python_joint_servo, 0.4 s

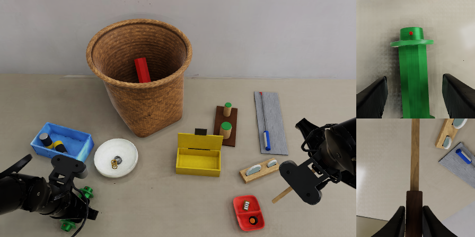R joints 13 78 -56 -20 57 -107, 294 -311 207, 38 -26 -89, 79 59 17, 15. L joints -15 91 -32 -5 18 11, 264 222 34, 29 -10 -95, -31 -95 1, 53. Camera -15 -27 723, 63 1 -78, 2 -100 0
right.servo_j([0.228, 1.355, -0.969, -0.342, 0.990, -1.871])
right.gripper.move(0.015)
left.servo_j([-0.258, 1.591, -0.555, -0.081, 0.320, 0.195])
left.gripper.move(0.053)

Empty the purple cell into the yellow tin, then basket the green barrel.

right.gripper.move(0.000)
left.servo_j([-0.262, 1.640, -0.545, -0.075, 0.267, 0.187])
left.gripper.move(0.055)
